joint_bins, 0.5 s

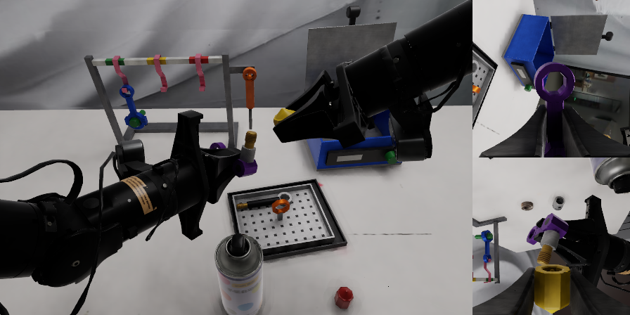R joints 13 87 -71 56 64 103, 307 -61 260, 13 81 -57, -95 26 14, 26. L joints -42 93 -35 3 -37 -100, 323 13 190, 71 -65 -28, 29 -10 95, 13. Camera 16 -12 480, 73 4 -68, 1 -100 -5

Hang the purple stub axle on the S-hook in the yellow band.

133 130 137 184 116 123 36 127 124 134 126 118 125 1
